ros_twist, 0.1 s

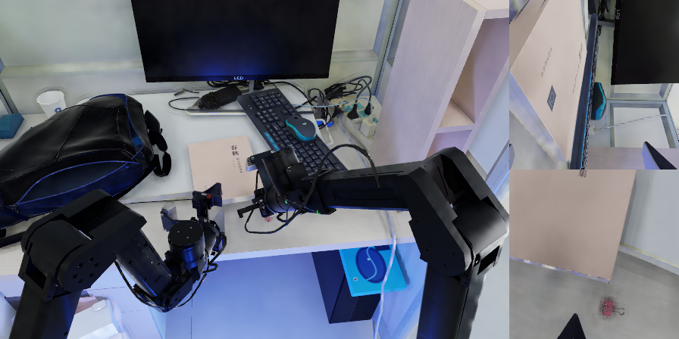R 421 -99 89, 61 26 -75, 35 -94 -4, 0. L 421 1 104, 93 -35 -8, 8 -1 100, 88. Camera -138 -10 735, 72 -9 -69, -12 -99 0

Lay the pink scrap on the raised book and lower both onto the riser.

right_twist: {linear: {x: 0.002, y: 0.005, z: 0.001}, angular: {x: 0.00, y: 0.00, z: 0.00}}
right_gripper: {position: 0.000}
left_twist: {linear: {x: -0.004, y: -0.006, z: 0.001}, angular: {x: 0.00, y: 0.00, z: 0.00}}
left_gripper: {position: 0.088}
